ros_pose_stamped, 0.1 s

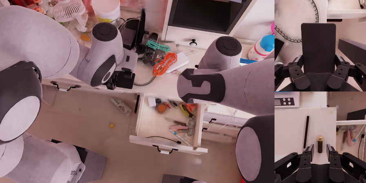R 413 -170 58, 0 0 -100, -100 -5 0, 28. L 362 159 56, -2 -1 -100, -100 -8 2, 68. Camera 43 -17 959, 30 8 -95, 26 -96 0
right_pose: {position: {x: 0.4134, y: -0.1702, z: 0.0581}, orientation: {x: -0.724, y: 0.690, z: -0.001, w: 0.001}}
right_gripper: {position: 0.0281}
left_pose: {position: {x: 0.3618, y: 0.1591, z: 0.0563}, orientation: {x: 0.735, y: -0.678, z: -0.005, w: 0.008}}
left_gripper: {position: 0.0676}

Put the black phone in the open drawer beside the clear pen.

right_pose: {position: {x: 0.4109, y: -0.1742, z: 0.0777}, orientation: {x: -0.725, y: 0.689, z: 0.001, w: 0.000}}
left_pose: {position: {x: 0.3520, y: 0.1320, z: 0.0573}, orientation: {x: 0.754, y: -0.657, z: -0.009, w: 0.010}}
left_gripper: {position: 0.0274}
